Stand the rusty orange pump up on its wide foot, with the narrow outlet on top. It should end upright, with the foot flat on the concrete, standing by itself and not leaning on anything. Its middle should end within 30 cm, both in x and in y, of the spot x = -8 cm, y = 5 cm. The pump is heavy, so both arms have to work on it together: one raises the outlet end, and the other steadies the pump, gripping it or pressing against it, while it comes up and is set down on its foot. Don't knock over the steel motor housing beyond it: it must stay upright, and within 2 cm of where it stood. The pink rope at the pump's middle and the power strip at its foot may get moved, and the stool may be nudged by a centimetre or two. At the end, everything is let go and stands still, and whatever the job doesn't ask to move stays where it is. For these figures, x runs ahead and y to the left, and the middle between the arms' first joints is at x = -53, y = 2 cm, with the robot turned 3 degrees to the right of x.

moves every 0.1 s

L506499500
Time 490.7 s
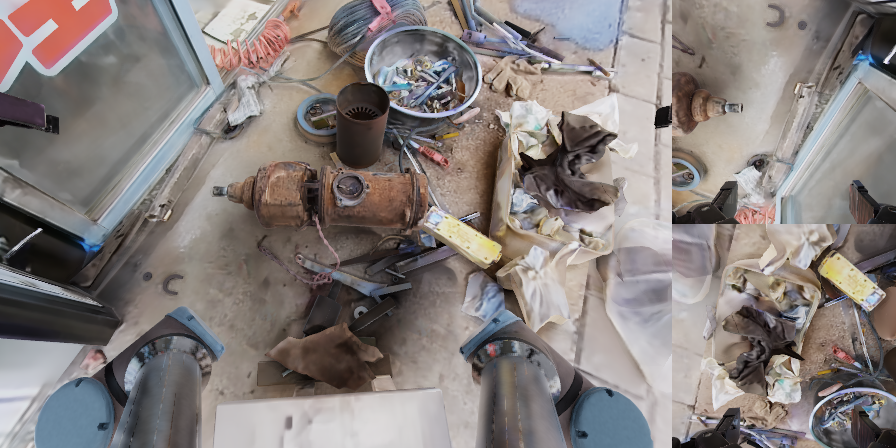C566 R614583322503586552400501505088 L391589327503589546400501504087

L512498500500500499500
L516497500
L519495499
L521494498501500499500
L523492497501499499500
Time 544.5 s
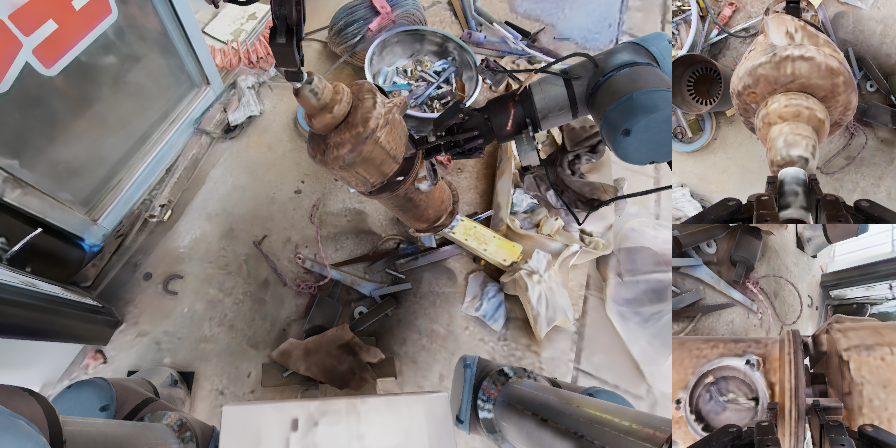C566 R538622341420559505441420505029 L485582344496600501493501400026

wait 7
R500500500
R499501500
hold
R498502500
R497502500
R497502500
R498502500
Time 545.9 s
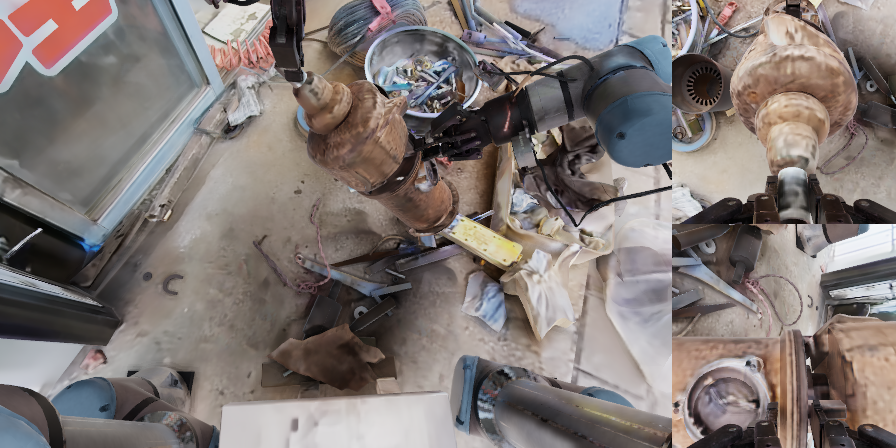C566 R537623341420559505441420505029 L485582344496600501493501400026

hold
hold
hold
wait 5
R500500500500500500495
R500500500500500500495
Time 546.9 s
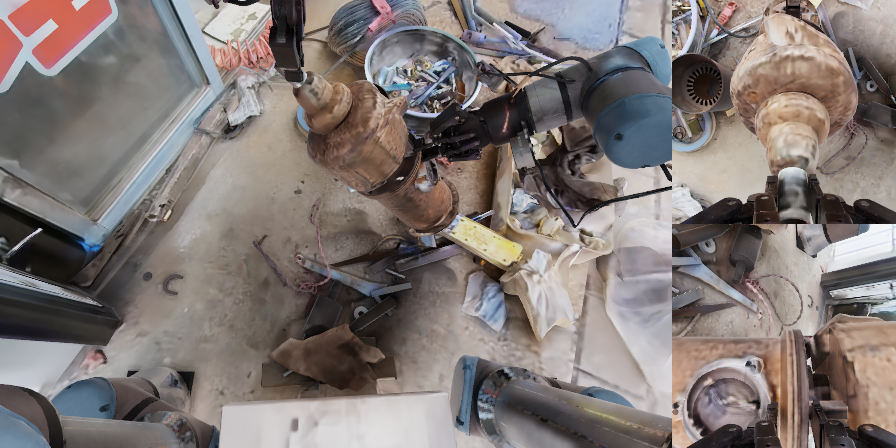C566 R537623341420559505441420505029 L485582344496600501493501400026

R500500500500500500495
hold
hold
hold
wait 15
R500500500500500500495
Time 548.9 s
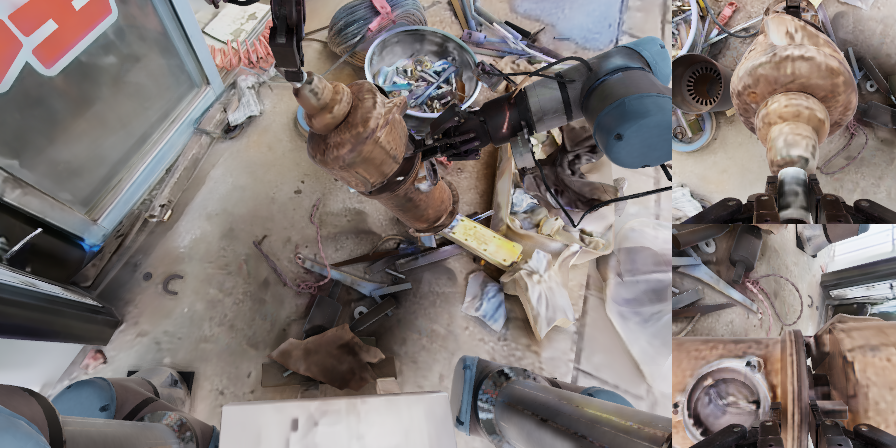C566 R537623341420559505441420505024 L485582344496600501493501400026

R500500500500500500495
R500500500500500500495
hold
hold
hold
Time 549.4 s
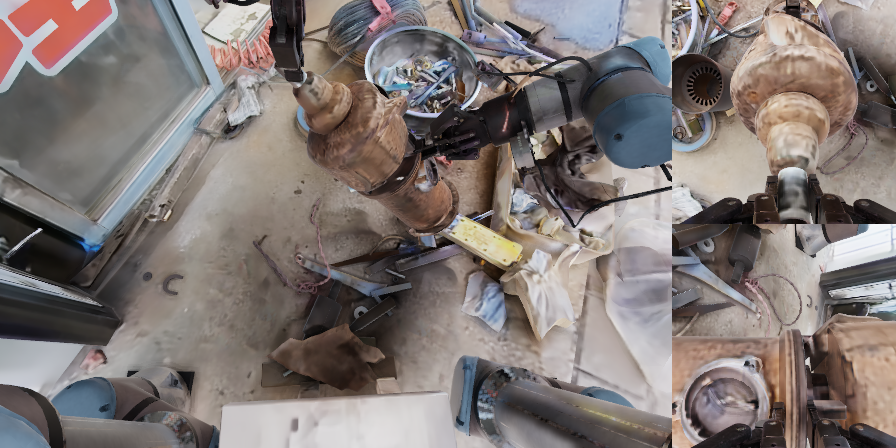C566 R536623341419559505441419505019 L485582344496600501493501400026

hold
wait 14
R501501499499500499481
R501500499499500499481
R501501499499500499481
R501501500
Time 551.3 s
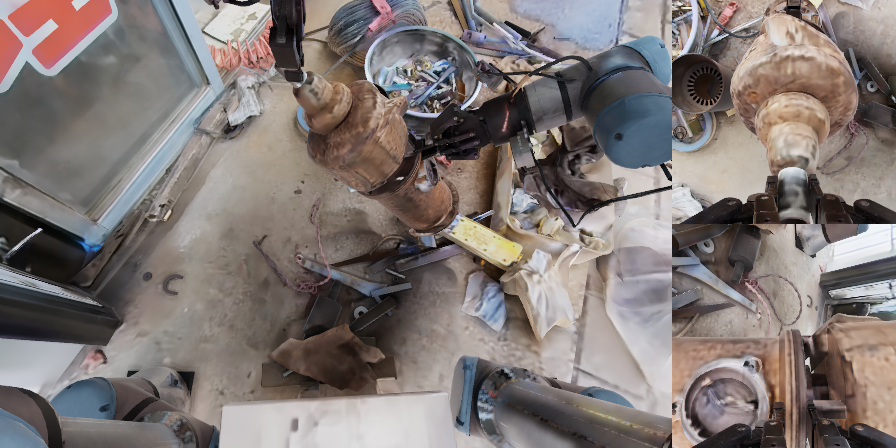C566 R536623341420559504441419505019 L485582344496600501493501400026

R501501500
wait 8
R501501499
R502501499
R503501499
R503501499
R503501499
R503501499
R503501499
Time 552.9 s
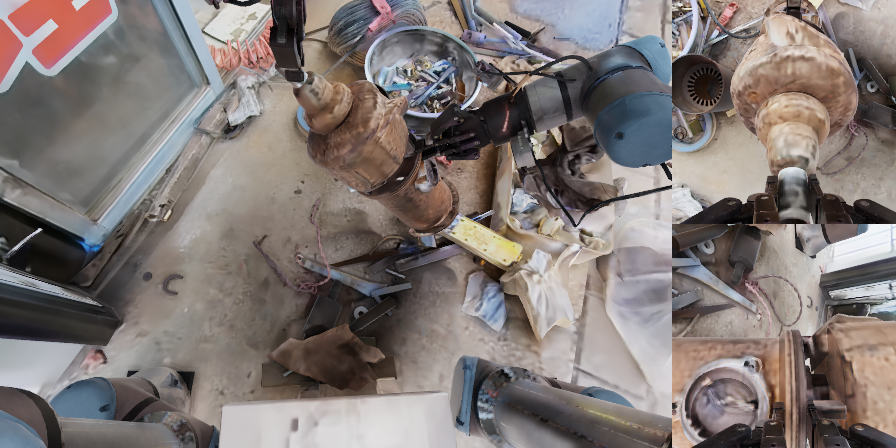C566 R536623340420559504441419505019 L485582344496600501493501400026

R503501499
R503501500
R503501500
R503501500
R503501500
R503501500 L499500500499500500514
R502501500 L499500500499500500509
R502501500 L499500500499500500509
R502501500 L499501501499500500509
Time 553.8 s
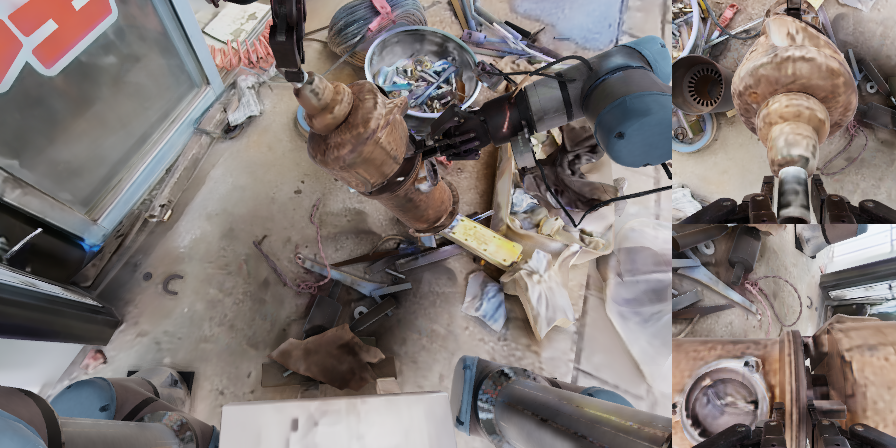C566 R537623340419559504441419505019 L485581344496600501493501400034

R502501500
R502501500 L500503500
R502501500 L500502500
R502501500
R502501500
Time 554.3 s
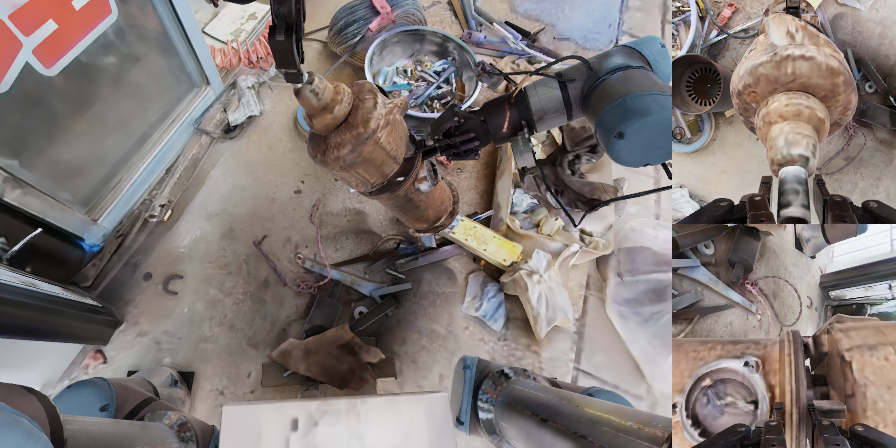C566 R537623340420559504441419505019 L485582344496600500493500400035

R502501500
R502501500
R502501500
R502501500 L500501500500500498500
R502501500 L500502500500500496500
R502501500 L500503500500500494500
R502501500 L499502499500500493500
R502501500 L499503499500500492500
R502501500 L499503499500500492500
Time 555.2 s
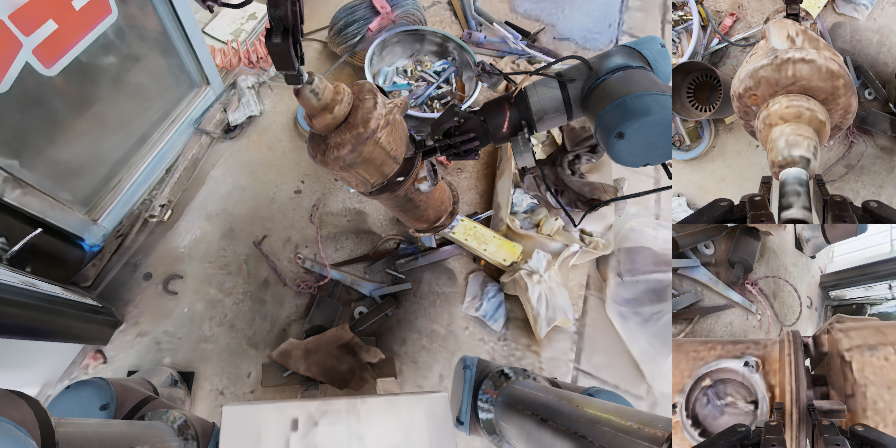C566 R537623340420559504441419505019 L485583345502600500493500400035

R503501500 L499503499500500491500
R503501500 L499503499500500491500
R503501500 L499502499500500493500
R502501500 L499502499500500493500
R502501500 L499502499499500493500
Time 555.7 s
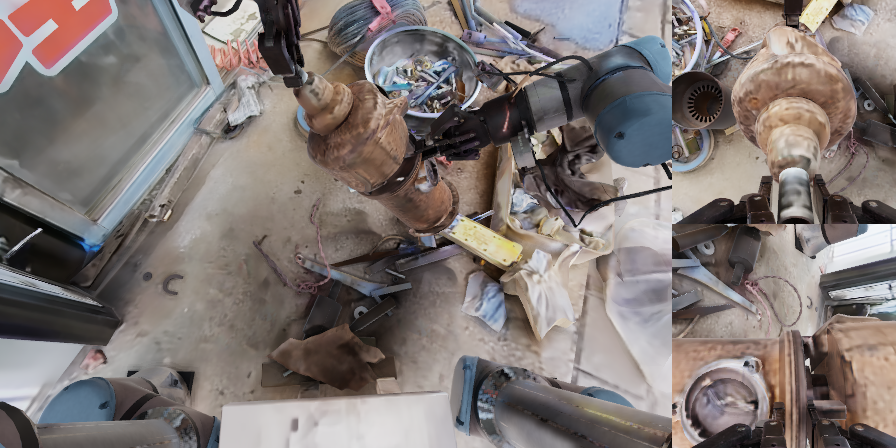C566 R536623340419559504441419505019 L485584344510599500493500400035

R502501500 L499503499499500493500
R503501500 L499502499499500495500
R503501500 L500501499500500496500
R503501500
R503501500
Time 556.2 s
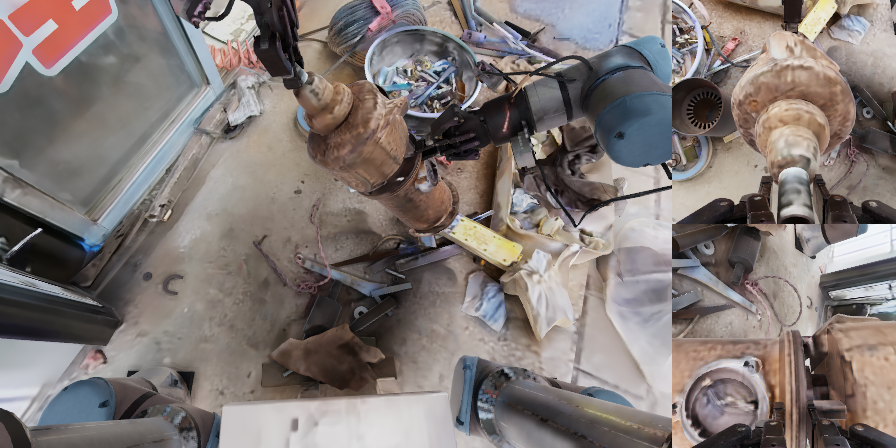C566 R536623340419559504441419505019 L485584344515599499493500400035

R502501500
R503501500
R503501500
R503501500
R503501500
R503501500
R503501500
R503501500 L500501500
R503501500 L500502500
R503501500 L500503500
R503501500 L500503500500500500494
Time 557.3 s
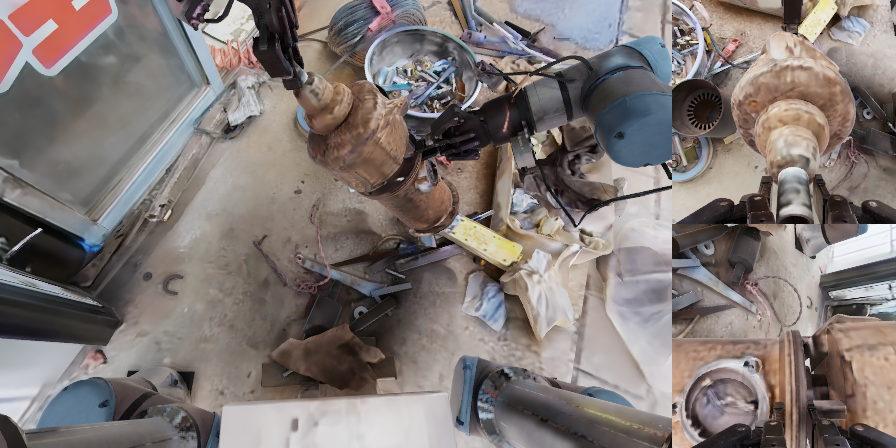C566 R536623340419559504441419505019 L485585344516599499493500400035

R503501500 L500502500500500500494
R503501500 L500501500500500500494
R503501500
R503501500
R503501500
R503501500
R503501500
R503501500
R503501500
R503501500
R503501500
R503501500
R503501500
R503501500
R503501500
R503501500
R503501500
R503501500
R503501500
R503501500 L500500500500500500494
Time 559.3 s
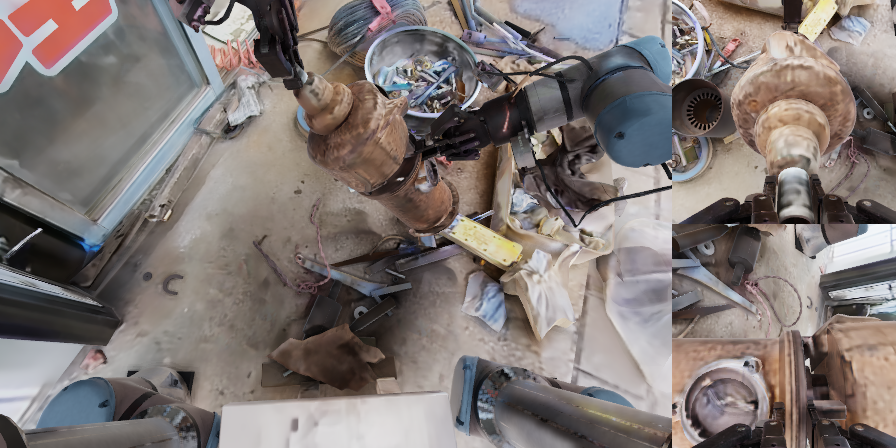C566 R536623340419559504441419505019 L485585344516599499493500400029

R503501500 L500500500500500500494
R503501500 L500500500500500500494
R503501500
R503501500
R503501500
R503501500
R503501500
R503501500
R503501500
R503501500
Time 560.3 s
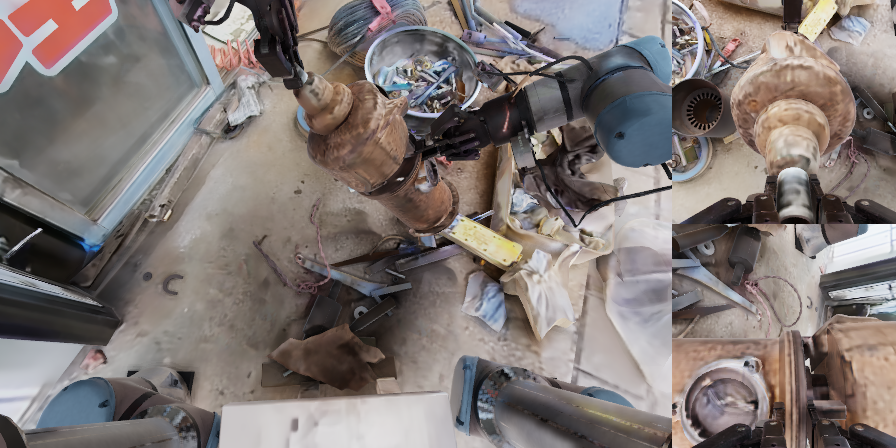C566 R536623340419559504441419505019 L485585344516599499493500400027

R503501500 L500500500500500500473
R503501500
R503501500
R503501500
R503501500
R503501500
R503501500
R503501500
R503501500
R502500501 L501499500
R502499501 L501498500
R501499501 L501498500
R501498501 L501497500
R500497501 L501497500
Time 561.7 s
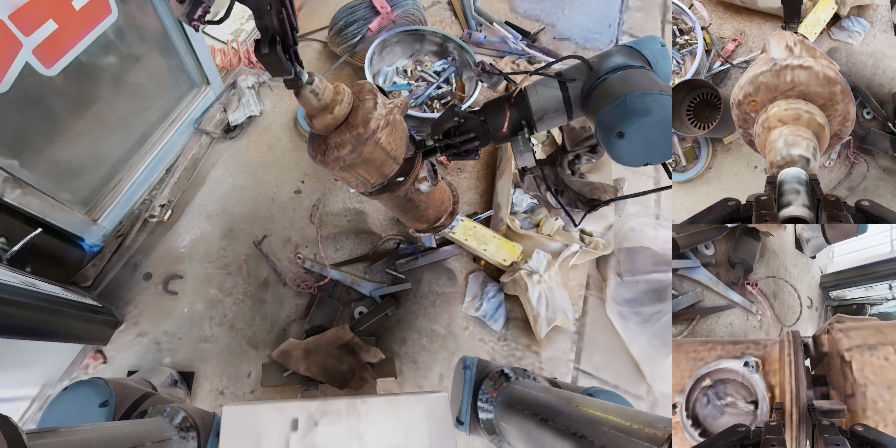C566 R537623340420559504441420506019 L485585344516599499493500400027

R500497501 L500497500
R500497501 L500497501
R500497501 L500497501
R500497501 L500497501
R500497501 L500498501
R500497501 L500498501
R500497501 L500498501
R500497501 L500498501
R500497501 L500498501
R499497501 L500497501
R498497501 L500497501
R496497502 L499497501
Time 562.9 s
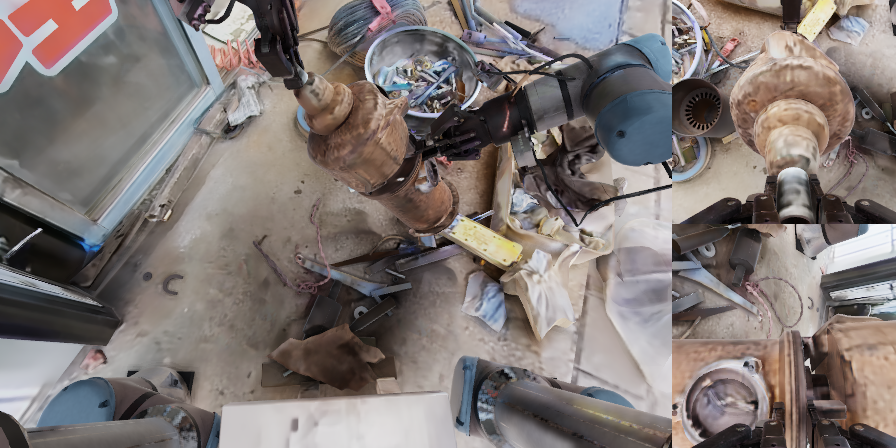C566 R537623340420560504440420506019 L485585344516599499493500400027

R494497502 L497496502
R493497503 L495496502
R491497503 L494497503
R490497504501500502490 L493496503500500501490
R488496505 L492495504
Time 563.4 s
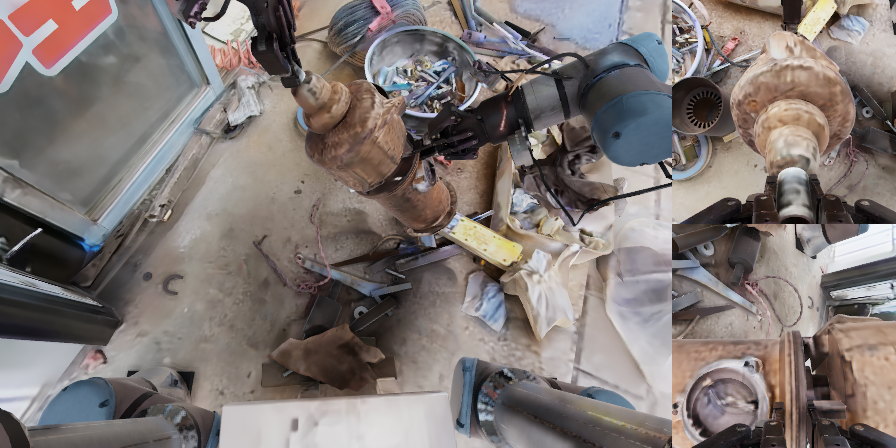C566 R535623341420560504440420506019 L484585345516599499493500400027

R488495505501500503490 L493494504501500502490
R488495505501500504490 L493492504500501503490
R489494505501500505490 L495489504501501504490
R489493506502500506490 L497486504501501505490
R491493506502500507490 L499485504501500506490
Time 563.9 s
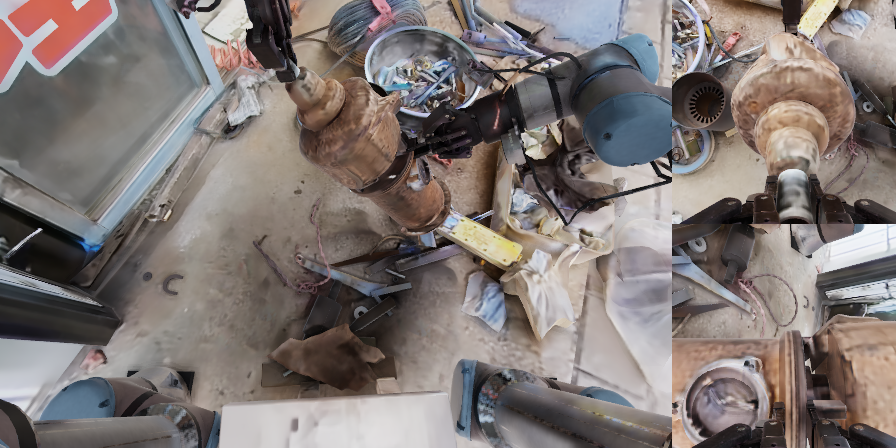C566 R533623341419559503442419506019 L482583346513599499493500400027

R492493506502500508490 L501486504501500507490
R491493507502500510490 L503484504501500507490
R490492507502500511490 L504481504501500509490
R491492507502501511490 L507481504501500509490
R492492506502501511490 L510479503501500510490
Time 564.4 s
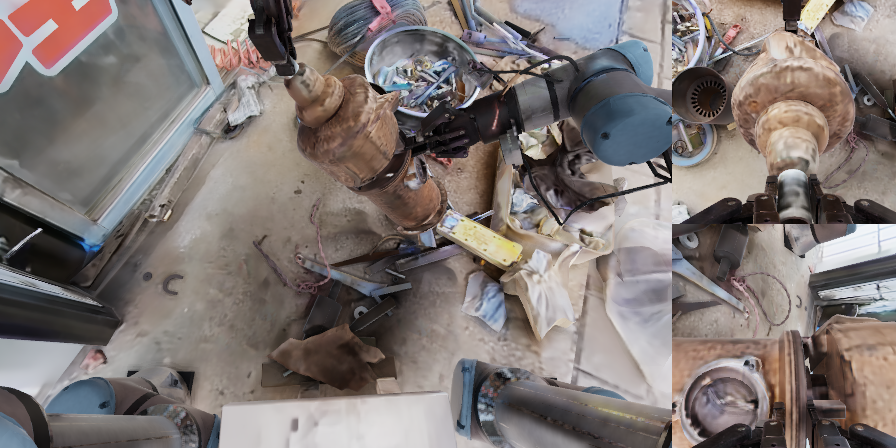C566 R532622342416554503446416505019 L482581346508600499493500400027

R492492506502501511490 L510479503501500510490
R492492506502501511490 L512477503501500511490
R492493506502501510490 L510480502501500510490
R493494506502501509490 L506486502501500508490
R490494506502501509490 L502489501501500507490
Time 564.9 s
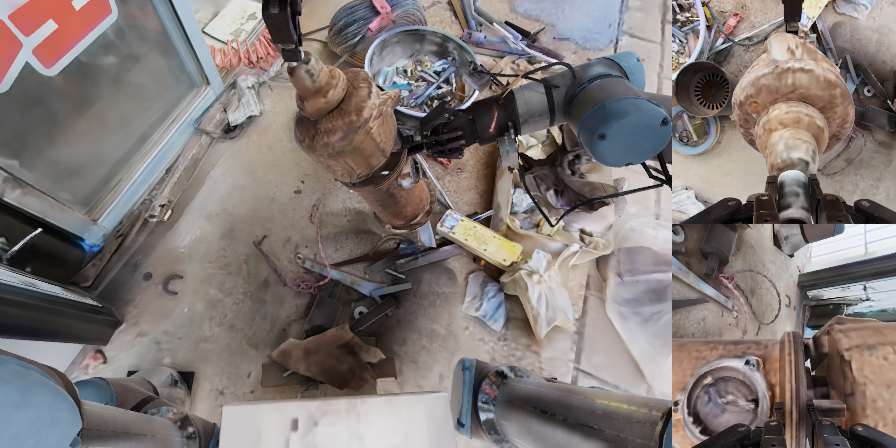C566 R530622343413549504451413505019 L485576347499600500493500400026

R488494506502501510490 L499490501501500506490
R484493506502501510490 L495490502501500505490
R482493505502501509490 L494489501501500505490
R484493505502501507490 L493491501501500504490
R484493505502501506490 L490494501
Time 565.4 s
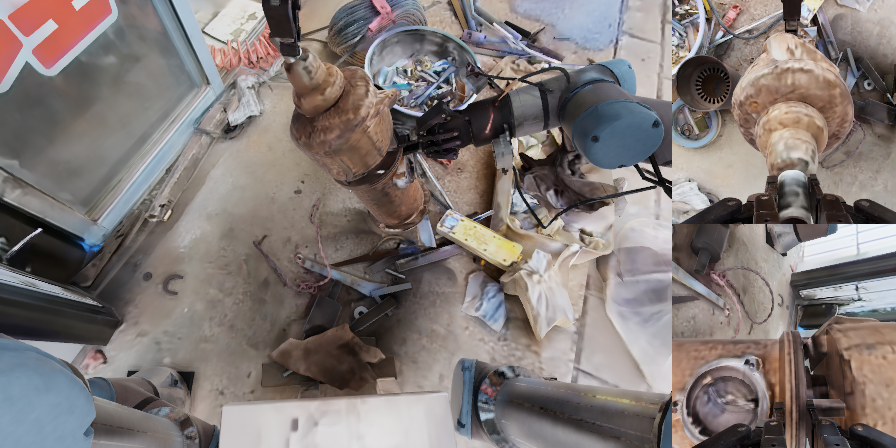C566 R528622344411545504456411505019 L484574347494600501492500400026

R481493505502501506490 L488496502
R481493504502501505490 L488497501
R482492504501500504490 L488497501
R480492504501500504490 L487497500
R483492503501500503490 L489497499
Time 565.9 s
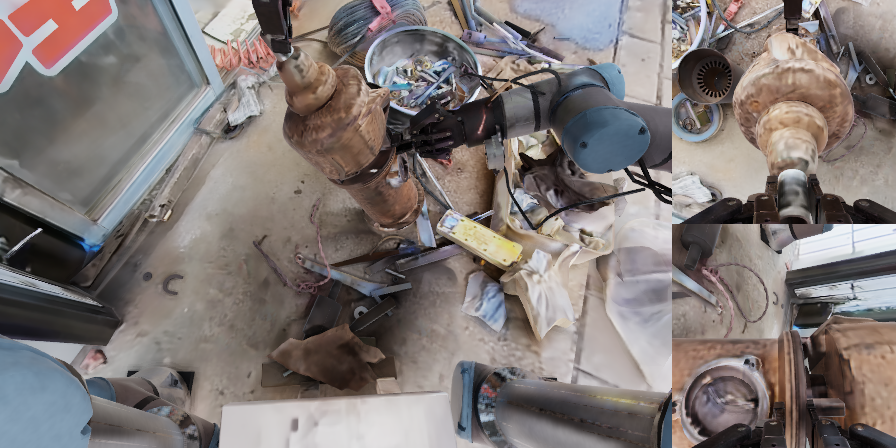C566 R525622344410543504458410505019 L481574348494600501493500400026

R484492503501500503490 L489498500
R483491503501501503490 L489498500
R485492503501501503490 L491498500
R486492503502501503490 L492498500
R485491503502501503490 L491498500
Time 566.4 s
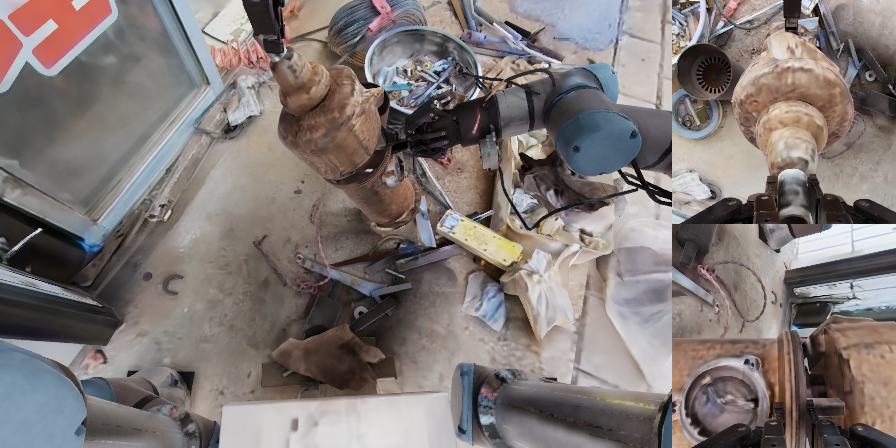C566 R523622344410542505458409505019 L479574348493600501493500400026

R487492502 L493498500
R487491502 L493498499
R487491502 L493498499
R488491502 L494498499
R489491502 L494498499
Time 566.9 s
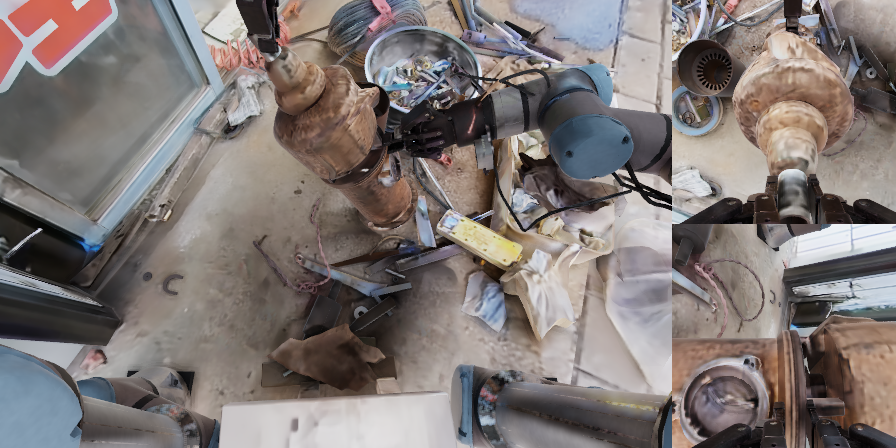C566 R521622345409542505458409505019 L477574348493600501493501400026

R489491502 L495498499
R491491502 L496499499
R491491503 L495499499
R491491503 L495499499
R491491503 L495498499
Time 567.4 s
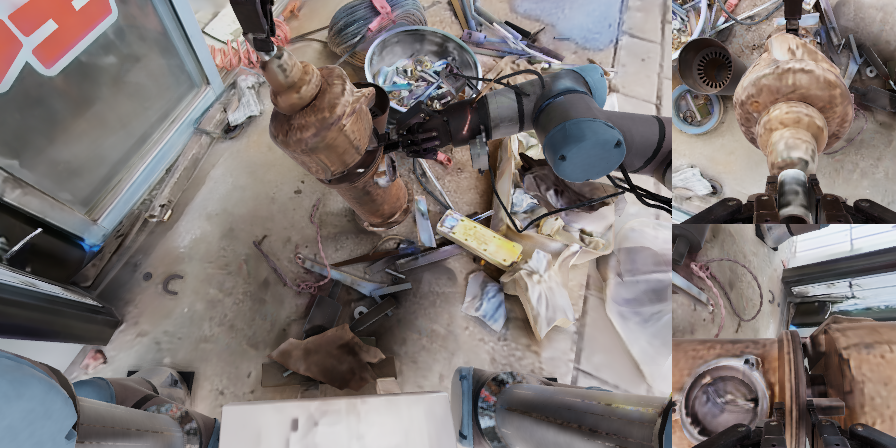C566 R519622344409542505458409505019 L476573348493600501493501400026

R492491503 L496499499
R492492503 L496499499
R493492503 L496499499
R494492502 L497499499
R495492502 L498499499
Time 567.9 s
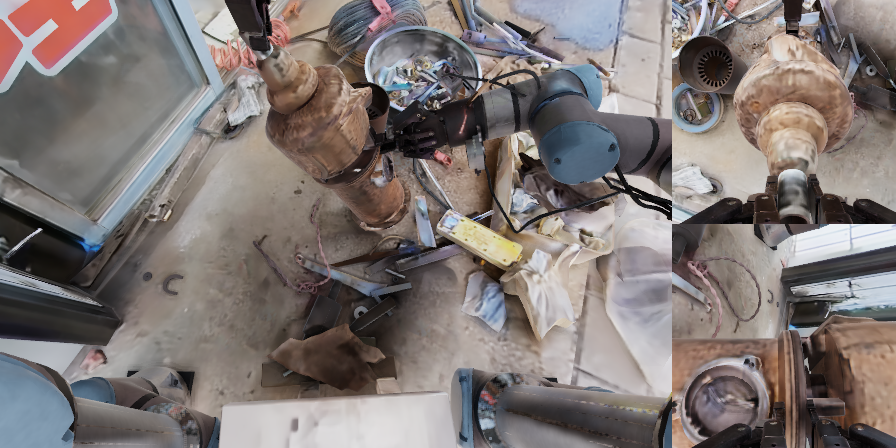C566 R518622345409542505459409505019 L475573348493600501493501400026

R496492502
R496493502
R500500500500500500490 L500500500
hold
R501500500
hold
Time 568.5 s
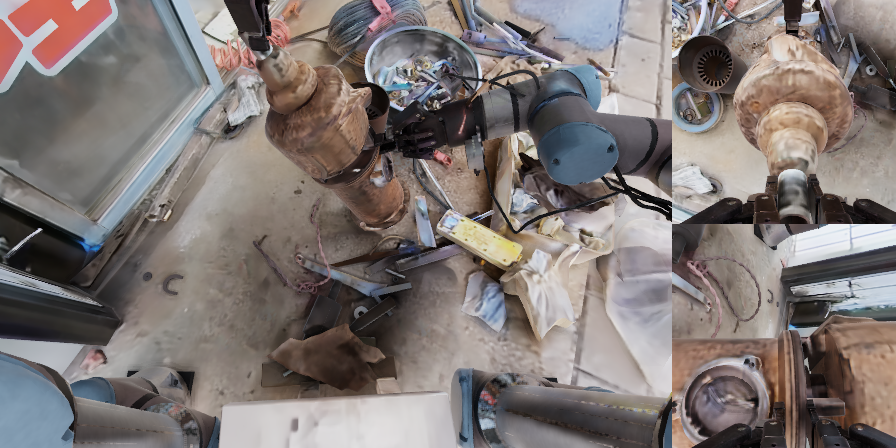C566 R518623345409542505459409505019 L474573348493600501493501400026

R502500500
R502500501
R502500503
R501500503
R500500504
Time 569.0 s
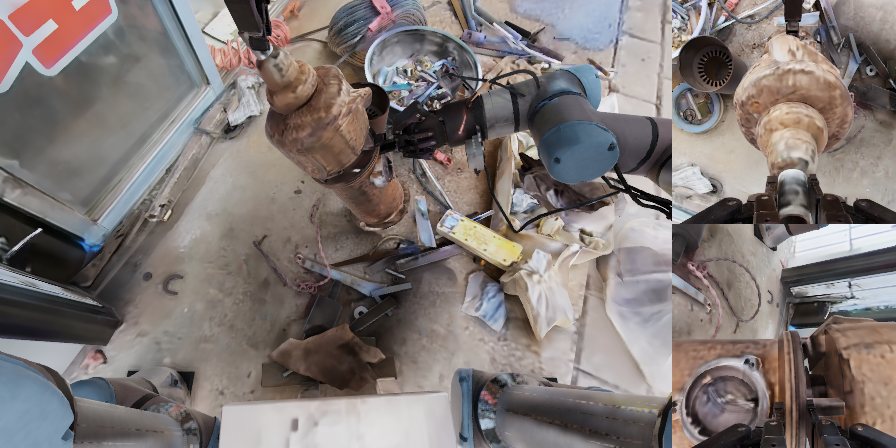C566 R518623345409542504459409505019 L474573348493600501493501400026

R499500503
R499500501
R498500499
R499500498
R500500497
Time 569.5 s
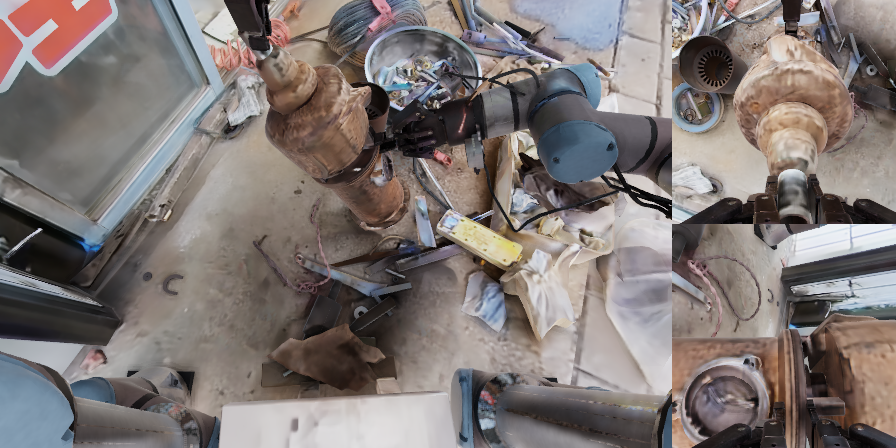C566 R518623345409542505458409505019 L474573348493600501493501400026

R500500497
R500500497
R500500498
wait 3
R503500499 L505499499
R505500499500500502490 L509497499500500499490
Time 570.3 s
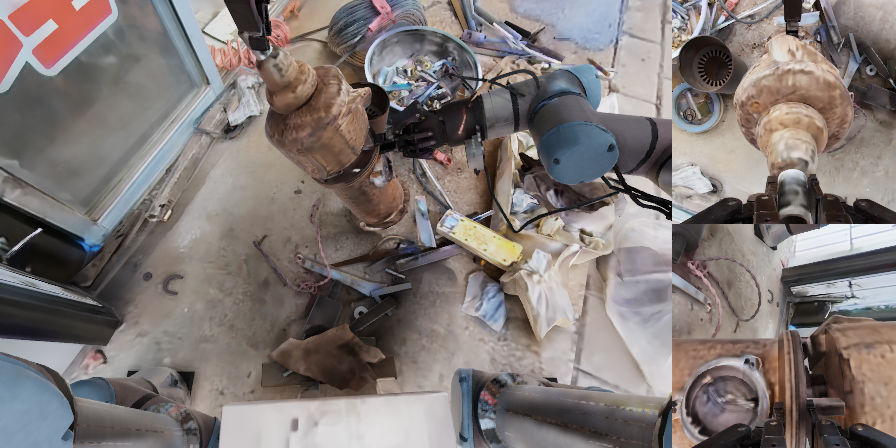C566 R518623345409542505458409505019 L475573348493600501493501400026

R509501500500500503490 L514496498500500498490
R511501501500500504490 L518494498500499497490
R512501501501499505490 L520494498500499497490
R510501502501500504490 L515495498
R511501503501499504490 L515496498499499498490
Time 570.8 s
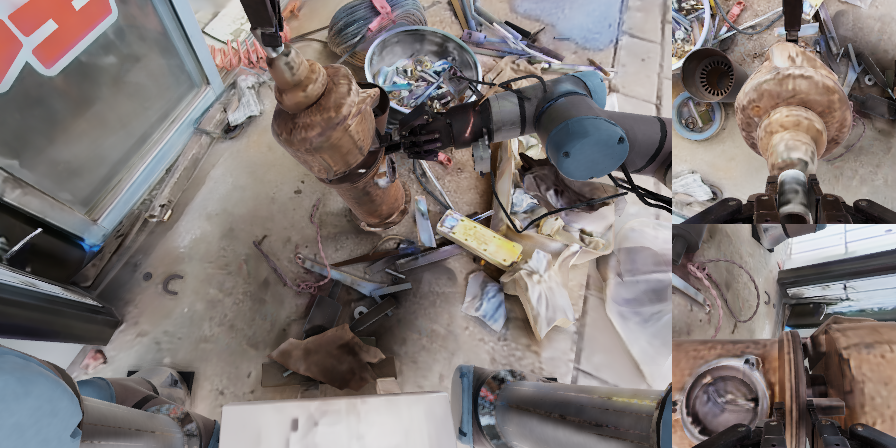C566 R520623344408538504462408504019 L479571348496600502493501400026

R511502503500499504490 L516496497499499497490
R513502503500499504490 L519496497499499497490
R514502502500499505490 L521496496499498497490
R512502501500499504490 L519496497499498498490
R513502501500499504490 L520497497499498498490
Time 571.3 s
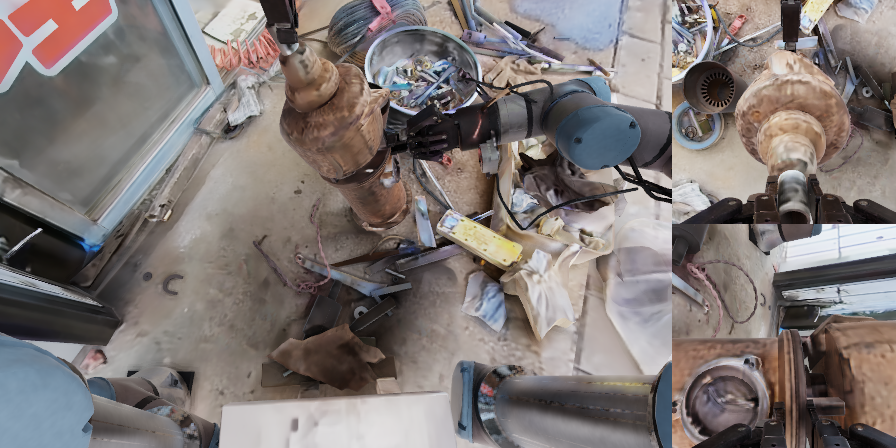C566 R524623344406534503466406503019 L485569347499600501495501400026

R513503501500498504490 L521497497499498498490
R513503502500498504490 L522498497499498497490
R514503503500498505490 L523498497499498497490
R514503502501498505490 L524498497499498497490
R511503502501498504490 L519499497499498498490
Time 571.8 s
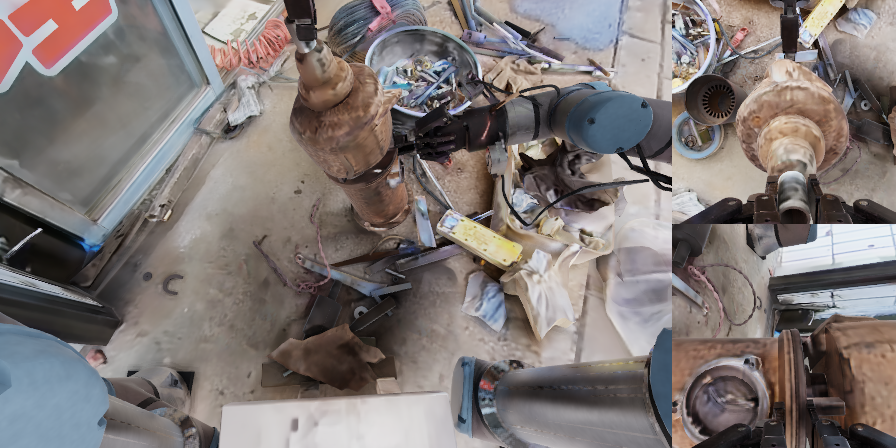C566 R527624345405530501470405502019 L491568346502600501497501400026

R511503502500498504490 L518500497499498498490
R512503502500498504490 L518500498499498498490
R513504501500498504490 L520500498499498497490
R514504501500498504490 L521500498499498497490
R514504501500498504490 L522500498499497497490
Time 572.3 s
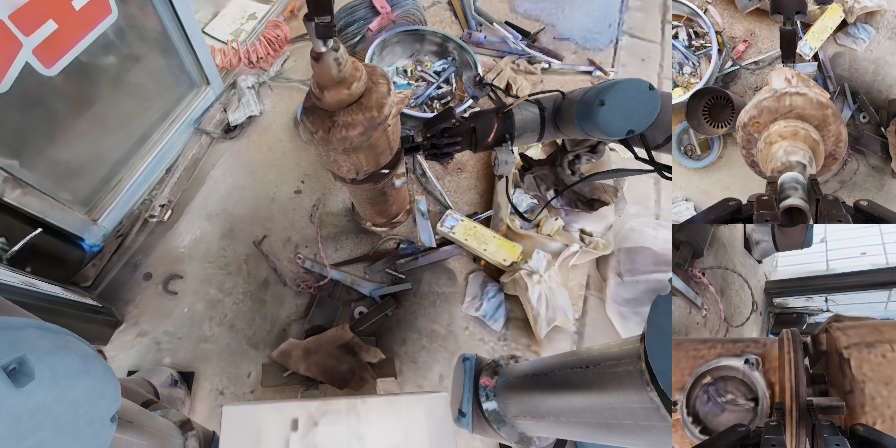C566 R530624345403526499474403501019 L497566345505600501499501400026

R511504501500498503490 L517501499499498498490
R511504501500499504490 L518502499499498498490
R512504501500499504490 L519502500499498498490
R513505502500499504490 L521502500499498498490
R514505502500498504490 L523502500499498498490
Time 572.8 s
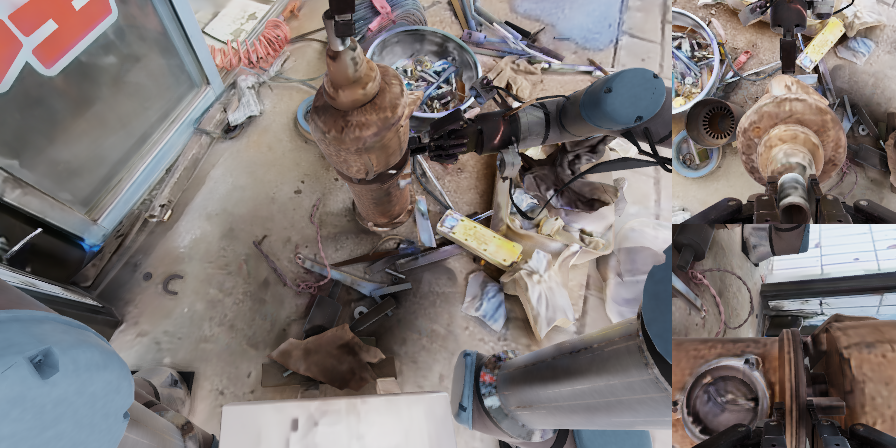C566 R533625345402522498478402501019 L503566344508600501501501400026

R514506502500498505490 L524503500499498497490
R511505501500498504490 L519503500
R511505501500499504490 L519504500
R511505500499499504490 L520504500499499498490
R512506500499499504490 L522504501
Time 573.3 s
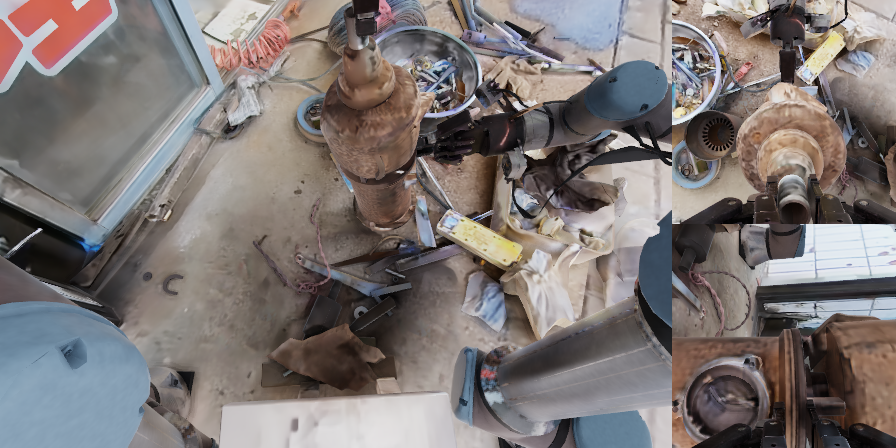C566 R537626345402517496483402500019 L509565344511599501502501400026

R513506500499499504490 L523505501499499498490
R513506500499499504490 L524505501
R510505501500499504490 L519505501
R510506501500500504490 L519505501499499498490
R510506502500500504490 L518506501
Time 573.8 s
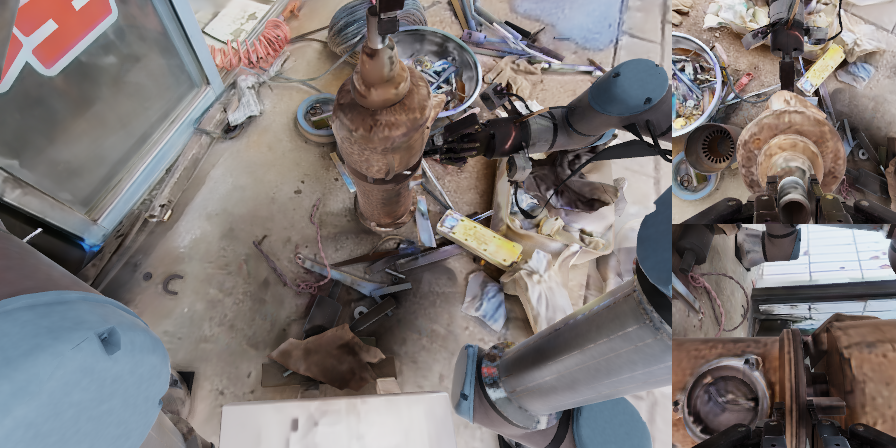C566 R540627346401513495487401501019 L515565344513599502503501400026

R510506502500500504490 L519506501499500498490
R510506502500500503490 L518506501
R509506501500500503490 L517506500499500498490
R509506501 L516506500
R507505500499500502490 L513506500
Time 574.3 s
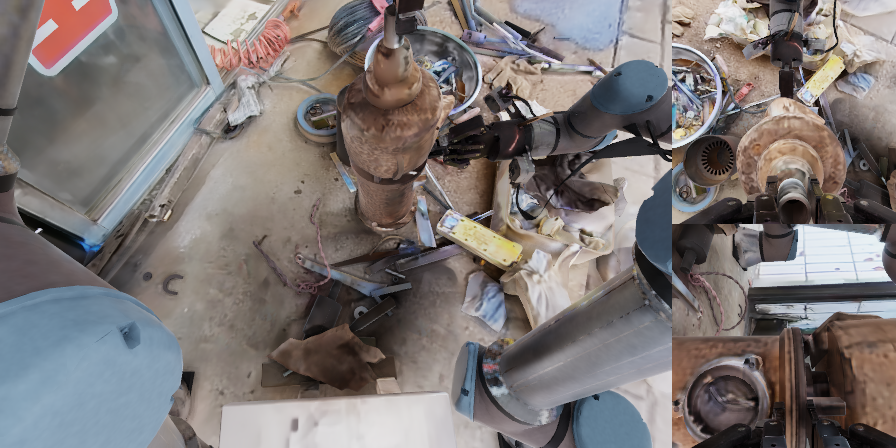C566 R542629346401510496490401500019 L521565344516599502503502400026

R506505500499500502490 L512507500
R506504500 L511507500
R506504500500500502490 L510507500498500500490
R506504500500500502490 L510507500
R505504501 L509507500498500499490
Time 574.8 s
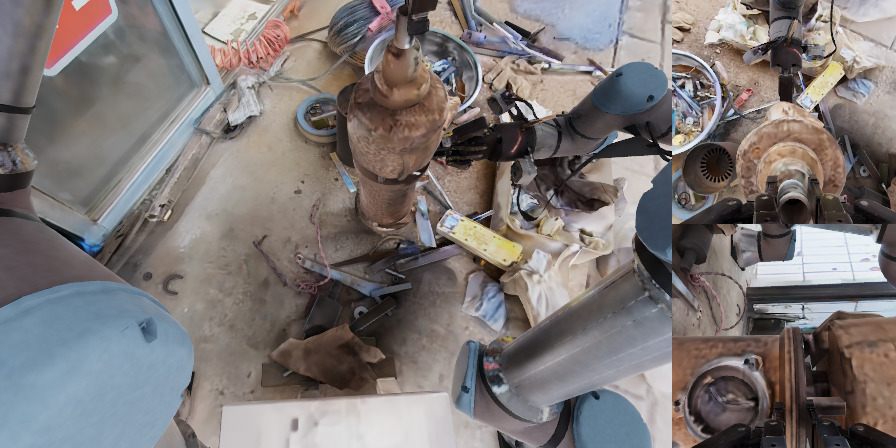C566 R544629346400508496492400501019 L524565344517599502503501400026

R505504501500499502490 L508507500
R504504502 L507507500
R504504502500500502490 L507507500
R504504501 L506507500
R504503501 L505507500
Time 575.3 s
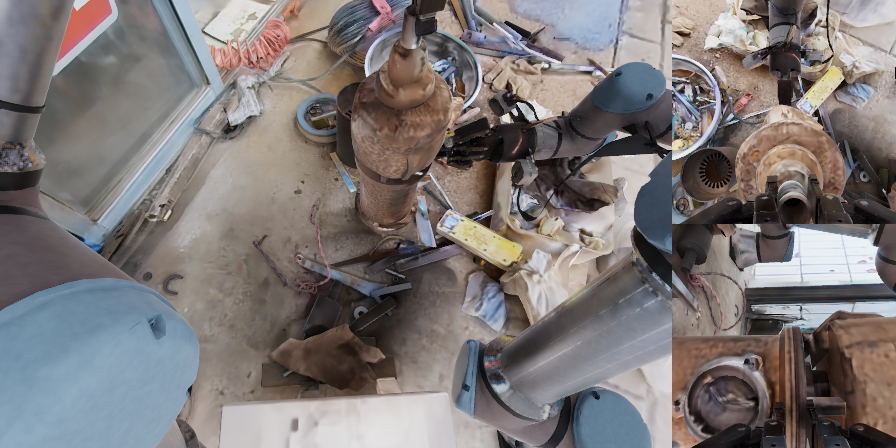C566 R545630347400506495493400500019 L526565344518598502503501400026

R503503501 L505507500
R503503500499500501490 L505507500
R503503500 L504507500
R503503500 L504507500498500500490
R503503500 L504507499
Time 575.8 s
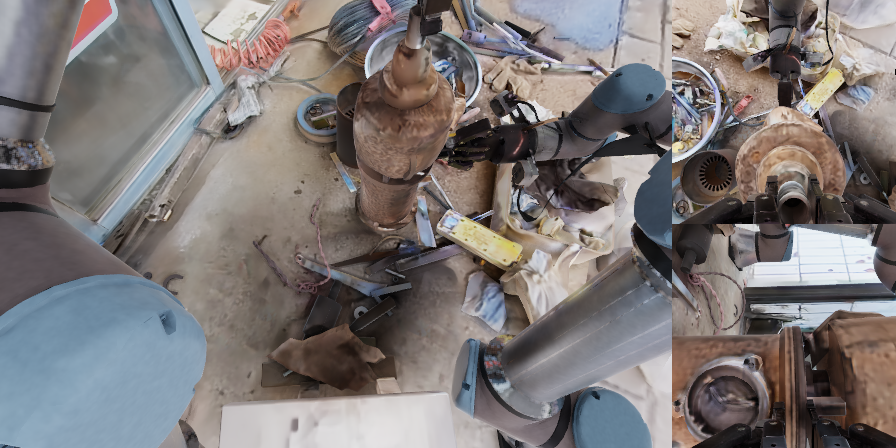C566 R546630347400506496494400501019 L528565344519598502503501400026

R503503500500500501490 L504507499
R503503500 L504507500
R503503500 L504507500
R503503500500500502490 L504507500
R503503500 L504507500
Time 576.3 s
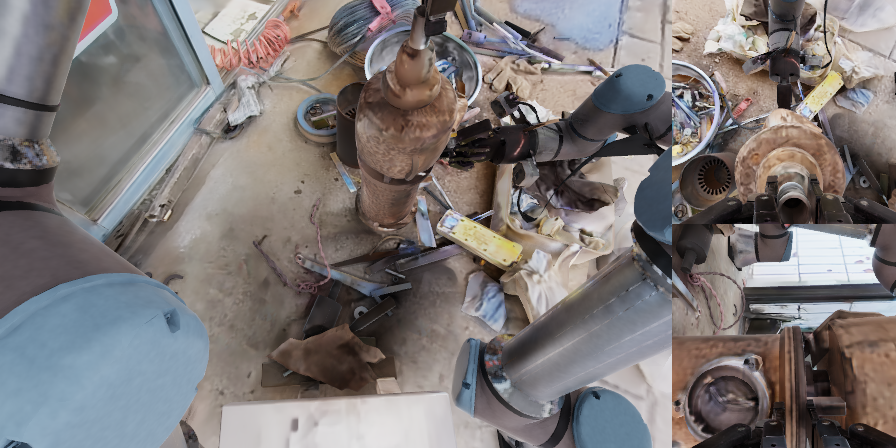C566 R546631347400505496495400501019 L529565344520598502503501400026

R502503499 L503507500
R502502499 L502507500
R501502500 L501507500
R501502501 L501507499
R501502501 L501507499
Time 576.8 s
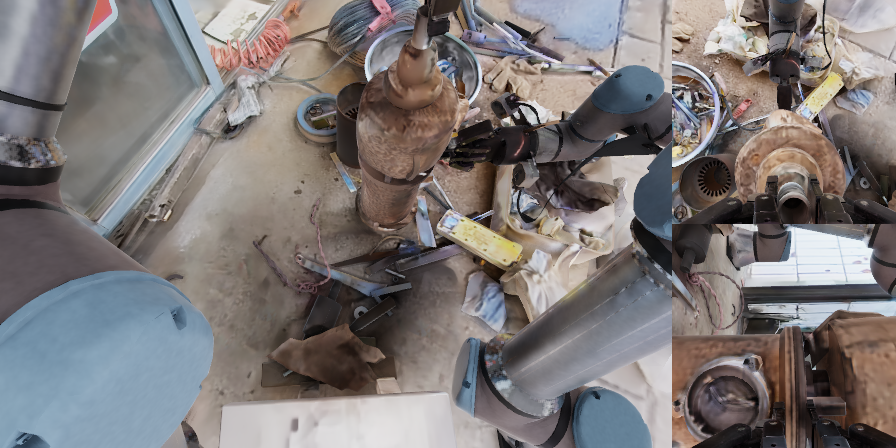C566 R547631347400504496496400501019 L530566344520598502503501400026

R500500500 L500500500500500500490
hold
R499499499 L500499501
L501500501
L502500502
L502500502
L502500502
R501499499 L502500501
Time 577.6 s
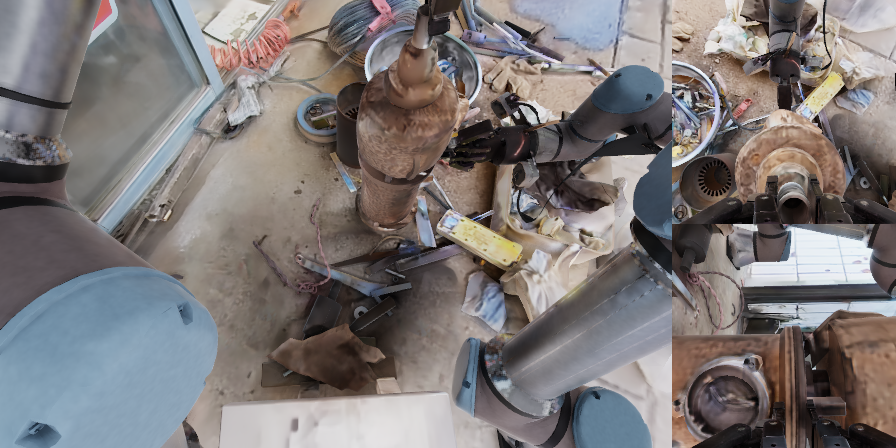C566 R547631347400504496496400501019 L530566345519598501503501400026

R502499499 L500500501
R502499499 L499500500
R503499499
R503499499
R502499500
R501499501
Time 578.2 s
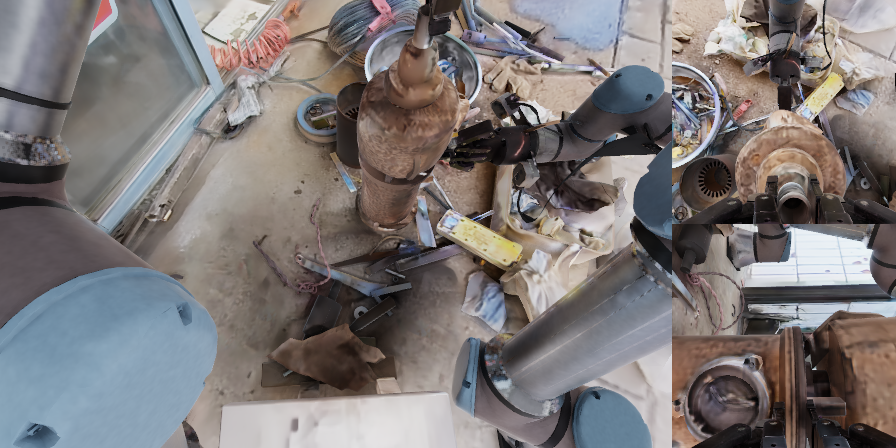C566 R547631347400504496496400501019 L530566345520598502503501400026

hold
hold
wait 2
R502499501500500500517
R504499501500500500517 L499501500
R509499501500500500517
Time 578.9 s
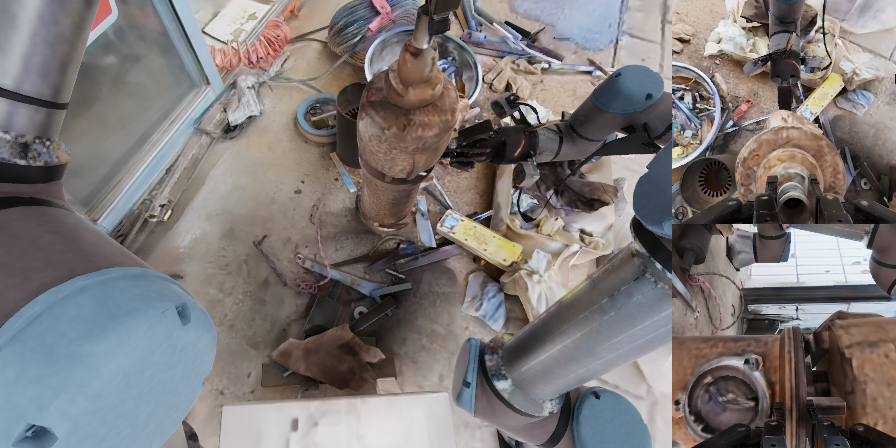C566 R547631347400504495496400501019 L530566345520598502503501400026

R513499501500500500517
R519498502500501500517
R520498502
R523498502
R519498502
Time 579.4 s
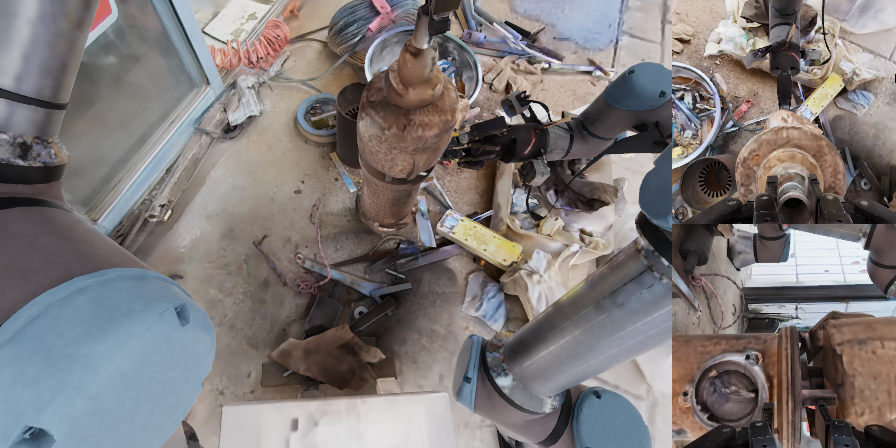C566 R552630348400504496496400501036 L530566345520598502503501400026

R520497502 L500501500
R520495502
R522494503
R521494503
R521492503 L500501500500500500529
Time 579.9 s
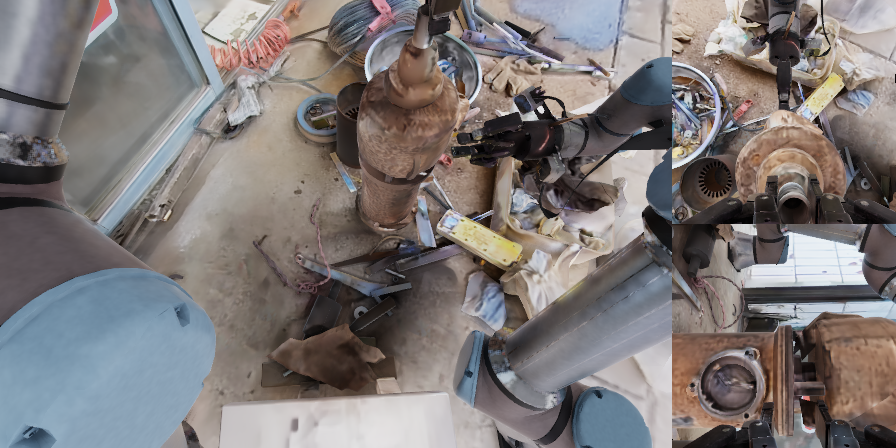C566 R558628348400504496496400501036 L530566345520598502503501400026

R520490503 L500501500500500500529
R520488503 L500501500500500500529
R519488503 L500501500500500500529
R520482503 L497494499499500501520
R522477503 L495486498499500501505
